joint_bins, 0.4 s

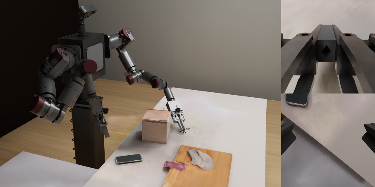R joints 136 -27 -88 -122 84 131 12, 313 -470 204, 29 -1 -96, 63 -75 20, 82. L joints 51 95 -64 -52 -33 33 20, 582 72 33, 52 -64 -56, -77 -63 0, 0. Camera 933 -1681 912, -32 88 -34, 94 34 0

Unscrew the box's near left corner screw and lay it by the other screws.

128 128 128 128 128 128 128 254 128 128 127 125 130 131 126 77
